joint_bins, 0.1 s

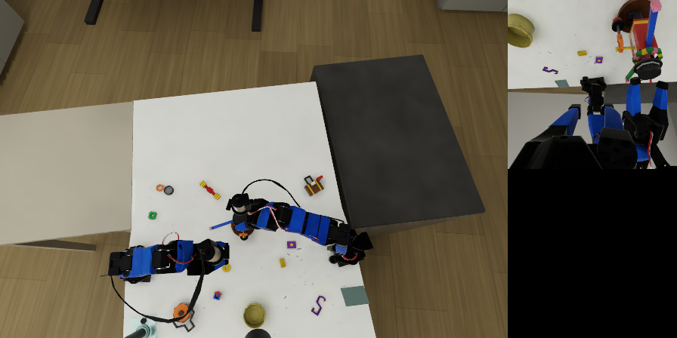R joints 32 16 -38 72 91, 99 -10 172, 21 61 -76, 93 -35 -3, 44. L joints -6 -1 -38 85 92, 4 37 223, -1 -69 -72, 100 -3 1, 29. Camera -25 -43 894, 33 -1 -94, -8 -100 -1

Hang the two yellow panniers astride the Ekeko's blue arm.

128 126 129 127 128 98 116 128 129 126 128 65
